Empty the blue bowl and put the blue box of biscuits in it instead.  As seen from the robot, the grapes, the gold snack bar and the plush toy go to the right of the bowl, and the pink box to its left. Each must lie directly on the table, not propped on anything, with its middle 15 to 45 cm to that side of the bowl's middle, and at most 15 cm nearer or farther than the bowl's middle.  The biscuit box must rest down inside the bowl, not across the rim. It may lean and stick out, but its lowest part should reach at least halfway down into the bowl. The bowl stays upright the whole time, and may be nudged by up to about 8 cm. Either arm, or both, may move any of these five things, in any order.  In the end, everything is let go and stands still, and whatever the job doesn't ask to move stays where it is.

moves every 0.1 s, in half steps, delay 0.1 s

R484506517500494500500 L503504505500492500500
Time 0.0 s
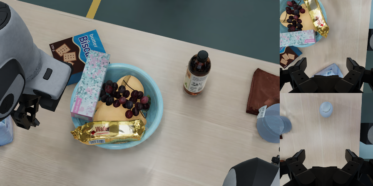C566 R565687280501600501466501406085e525604169 L447687325500600501467501405085e407603213

R466512534500490500500 L505510511500486500500
R451516550500486500500 L509516516500482500500
R453516554498486501500 L511518518500478500500
R454514552499486502500 L512516520500478500500
R472508533501492502500 L508510512500486500500
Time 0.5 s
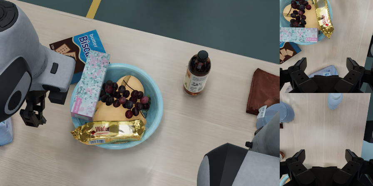C566 R554691291501600500478500403085e528600176 L448691329500600501485501401085e410602217

R472508533500492500500 L508510512499486498500
R461510540500488500500 L510512514499480498500
R445518556500484500500 L512518520500476500500
R465514540501490502500 L510514516500484500500
R472510535501492502500 L509512516500484500500
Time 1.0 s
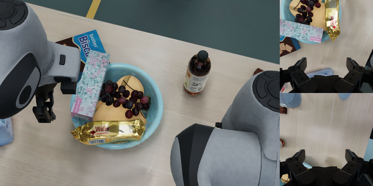C566 R544695301500600501488501401085e531597187 L451695332500600501500501400085e413599222

R463510539500488500500 L509512516500476500500
R446518554498484501500 L512520522500474500500
R468512536498492501500 L510512514500486500500
R481504528501494502500 L511514518500482500500
R476504527500490500500 L513520524500468500500
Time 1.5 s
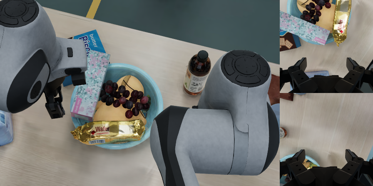C566 R536697310500600500497500400085e532596197 L452698336500600501521501402085e417598228

R475508521500494500500 L519532532499462498500
R491506511 L519532532499462498500
R506498498 L517526531500462500500
R501498498 L518526528498462501500
R500502500 L519528532500462500500
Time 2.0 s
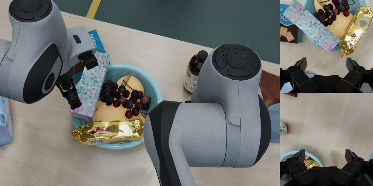C566 R533698313500600500500500400085e532596200 L457706343500600500554500416085e421596239

L517528533500462500500
L517528531500462500500
L517528531500462500500
L515528533500464500500
L515528531500464500500
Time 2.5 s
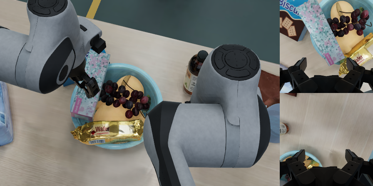C566 R533698313500600500500500400085e532596200 L461714351501600500581500441085e425596251

L516526529500464500500
L515524525500468500500
L512516520501478502500
L507512517501484502500
L506510515500484500500
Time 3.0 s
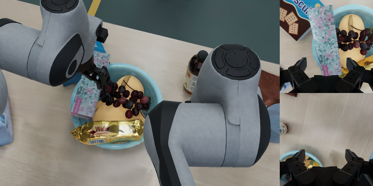C566 R533698313500600500500500400085e532596200 L464719357500600500593500464085e426597260

L506512513500486500500
L506512513500486500500
L506508509500490500500
L505508511500490500500
L505508511500488500500
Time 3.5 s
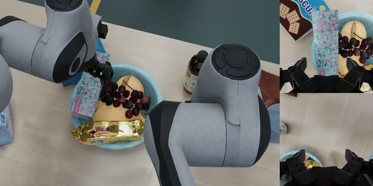C566 R533698313500600500500500400085e532596200 L465721359501600500597499476085e426598264

L505508509500492500500
L503504505
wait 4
L500506500
L500512500
L500516500
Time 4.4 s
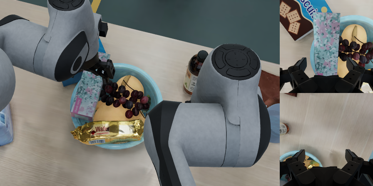C566 R533698313500600500500500400085e532596200 L465723360501600500598499479085e427598267

L500514500
L500512500
L500512500
L500516500
L500514500
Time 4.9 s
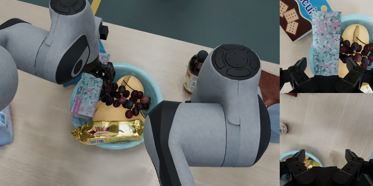C566 R533698313500600500500500400085e532596200 L466727360501600500598499479085e427599269

L500512500
L500512500
L500516500
L500514500
L498512501
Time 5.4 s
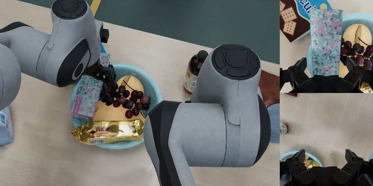C566 R533698313500600500500500400085e532596200 L466730360501600500598499479085e427600271

L498512501
L498516501
L500514500
L500512500
L498512501
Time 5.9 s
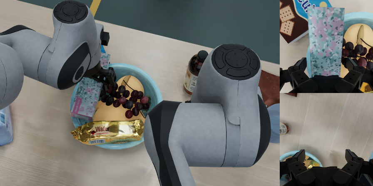C566 R533698313500600500500500400085e532596200 L466733360501600500598499479085e427601274

L498516501
L500514500
L500506500
hold
hold
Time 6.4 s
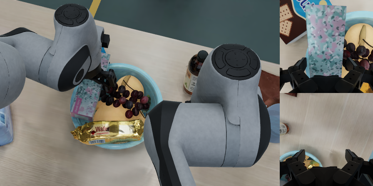C566 R533698313500600500500500400085e532596200 L466736360501600500598499479085e427601275

hold
hold
hold
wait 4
L500500500500500500460
L500500500500500500460
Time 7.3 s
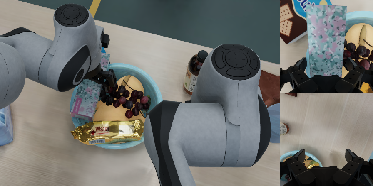C566 R533698313500600500500500400085e532596200 L465735360501600500598499479081e427601275

L500500500500500500460
L500500500500500500460
L500500500500500500460
L499500498500500500460
L500500500500500500460
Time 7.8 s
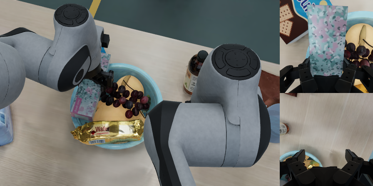C566 R533698313500600500500500400085e532596200 L466735360501600500598499479059e427601274

L500502500500500500460
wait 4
L500484500
L500468500
L499442498
L501432498
L502442499
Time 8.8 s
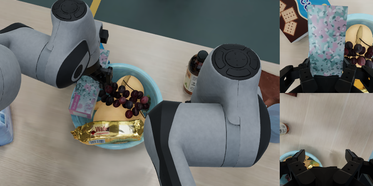C566 R533698313500600500500500400085e532596200 L465726360500600501598500479059e427599270

L502458499
L502480499
L502492499
hold
hold
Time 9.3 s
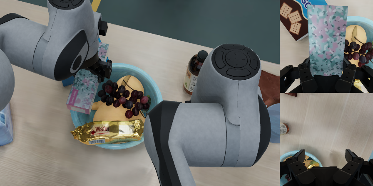C566 R533698313500600500500500400085e532596200 L465721360501600500598500479059e426598265

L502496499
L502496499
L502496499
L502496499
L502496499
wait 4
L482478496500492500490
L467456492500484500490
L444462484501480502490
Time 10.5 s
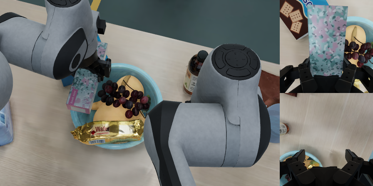C566 R533698313500600500500500400085e532596200 L462716360501600500599499485056e426597262

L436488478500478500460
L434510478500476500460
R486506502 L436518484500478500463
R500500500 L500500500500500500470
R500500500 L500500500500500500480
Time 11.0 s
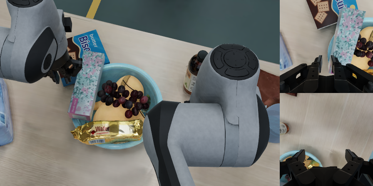C566 R532699313500600500500500400085e532596200 L448716356500600500600500500011e424596254

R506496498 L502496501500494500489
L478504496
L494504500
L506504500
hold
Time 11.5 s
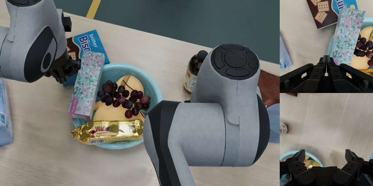C566 R533698313500600500500500400085e532596200 L449715356501600499600499502002e424596254

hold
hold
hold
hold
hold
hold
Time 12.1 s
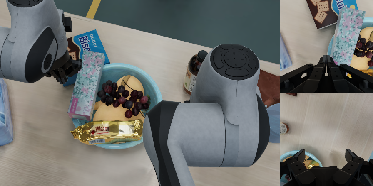C566 R533698313500600500500500400085e532596200 L449715356500600500600500502002e424596256

hold
L514508507500506500540
L531516514500512500540
L543520521500514500540
L537516521500512500540
L526512518500510500540
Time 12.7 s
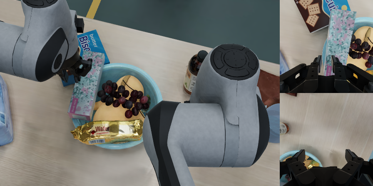C566 R533698313500600500500500400085e532596200 L456719359500600500600500493032e425597260

L520510513500510500540
L517506508500506500540
L514504507500504500536
L512504507500504500527
L513506509500506500518
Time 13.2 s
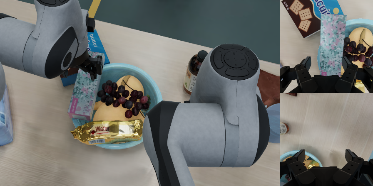C566 R533698313500600500500500400085e532596200 L460721362500600500599500487076e426598265

L514506507500506500509
L512504507
L512504505500504500500
L505502505
hold
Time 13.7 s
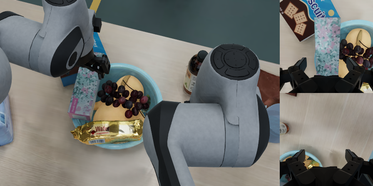C566 R533698313500600500500500400085e532596200 L462723363500600500599500483085e426599267

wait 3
L499504498
L500510494
L500516494
L501514496
L501514498
